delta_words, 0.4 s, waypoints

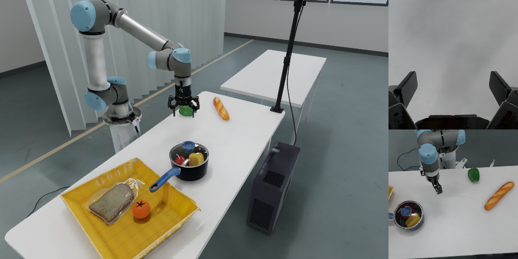R -50 607 1058, 0 100 0, -100 0 9, 89. Camera 763, 0 54 84, 100 0 0

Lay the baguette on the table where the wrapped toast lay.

R right 84 down 16 away 134 ccw 6
